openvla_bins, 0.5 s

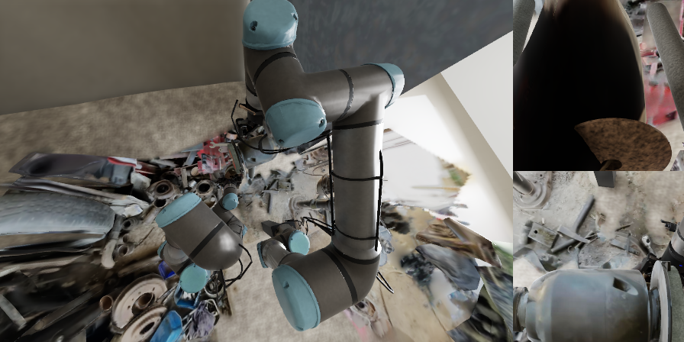R 9 -130 495, -3 23 97, -93 35 -11, 87. L -182 30 994, -17 -42 89, -99 8 -15, 87. Camera 1135, 12 -26 -96

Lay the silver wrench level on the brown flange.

128 128 128 128 128 128 255 117 127 58 115 143 191 188
